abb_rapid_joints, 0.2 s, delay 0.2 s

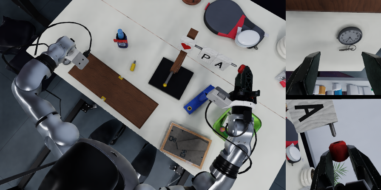R joints -64 -58 23 25 -26 -21 18, 454 -160 305, 89 45 0, 0 0 100, 24. L joints -64 90 -81 22 10 -2 -63, 231 420 52, -2 39 -92, -100 -1 1, 54. Camera 137 -44 833, 18 13 -98, 59 -81 0
T_ROB_R: MoveAbsJ [-63.7,-57.8,23.0,24.9,-26.0,-21.1,17.7], vmax, fine, tool0;
T_ROB_R: g_MoveTo 23.7;
T_ROB_L: MoveAbsJ [-64.2,90.0,-80.9,21.6,10.0,-2.0,-63.1], vmax, fine, tool0;
T_ROB_L: g_MoveTo 54.4;

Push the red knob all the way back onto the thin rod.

T_ROB_R: MoveAbsJ [-63.5,-56.1,23.5,19.3,-26.7,-15.0,19.5], vmax, fine, tool0;
T_ROB_R: g_MoveTo 0.0;
T_ROB_L: g_MoveTo 55.4;
